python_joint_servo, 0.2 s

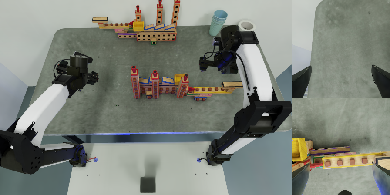R joints 0 92 94 -76 -3 5, 343 -299 201, 24 5 -97, -9 -99 -7, 85. L joints -14 72 55 -26 -33 18, 364 315 191, 70 38 -60, -4 -82 -57, 85. Camera -125 -9 823, 48 1 -88, -1 -100 -1
right.servo_j([-0.006, 1.603, 1.648, -1.332, -0.058, 0.091])
right.gripper.move(0.085)
left.servo_j([-0.236, 1.260, 0.968, -0.457, -0.572, 0.310])
left.gripper.move(0.085)

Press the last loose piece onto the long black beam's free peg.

right.servo_j([-0.093, 1.478, 1.515, -1.251, -0.086, 0.016])
right.gripper.move(0.086)
left.gripper.move(0.086)
